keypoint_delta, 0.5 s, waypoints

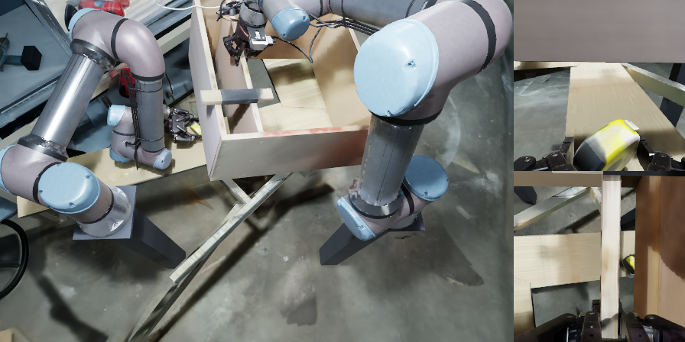R -49 807 717, -24 97 -1, -95 -24 -21, 19. L -224 1123 660, 86 50 12, 15 -1 -99, 71. Camera 1149, 0 92 40, 100 0 0

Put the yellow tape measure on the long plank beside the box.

R503497502483496497517504505 L483498496493500534508499456
